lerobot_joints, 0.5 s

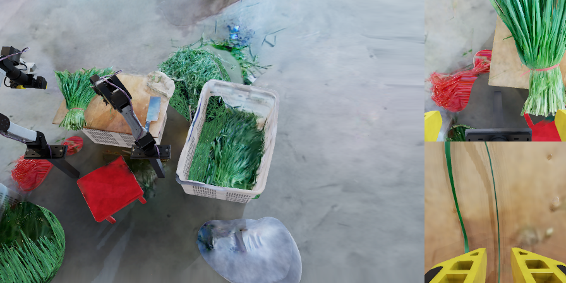R joints 41 110 68 -36 14 47, 311 -61 25, 30 -5 -95, -14 -99 1, 19. L joints 0 76 86 -86 0 0, 243 277 252, 24 0 -97, -1 -100 0, 93. Camera -618 -603 1333, 46 0 -89, -1 -100 0
{"right_j1.pos": 40.9, "right_j2.pos": 110.0, "right_j3.pos": 67.6, "right_j4.pos": -36.2, "right_j5.pos": 13.9, "right_j6.pos": 47.4, "right_grip.pos": 20, "left_j1.pos": -0.5, "left_j2.pos": 75.8, "left_j3.pos": 85.8, "left_j4.pos": -86.1, "left_j5.pos": 0.0, "left_j6.pos": 0.1, "left_grip.pos": 99}

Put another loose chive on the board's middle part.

{"right_j1.pos": 33.4, "right_j2.pos": 96.0, "right_j3.pos": 64.4, "right_j4.pos": -48.0, "right_j5.pos": 13.2, "right_j6.pos": 41.7, "right_grip.pos": 21, "left_j1.pos": -0.5, "left_j2.pos": 75.8, "left_j3.pos": 85.8, "left_j4.pos": -86.1, "left_j5.pos": 0.0, "left_j6.pos": 0.1, "left_grip.pos": 100}
